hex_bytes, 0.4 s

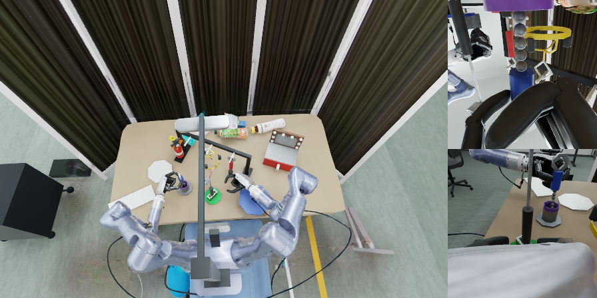R 1 1192 438, -91 36 -20, -22 -2 97, 37, tips -11 91 131, -25 117 152, -27 73 96, -43 81 86, -57 79 69. L -240 1187 480, 91 -17 39, -40 -3 92, 23, tips 19 87 121, 44 105 142, 37 72 85, 53 78 76, 67 77 62. Camera 1331, -1 88 48, 100 1 0

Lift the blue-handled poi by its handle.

800800800800800800911800800800800800800800800800800800800800800800800800800800800800FFF800800800800800800800800800800800800800800800
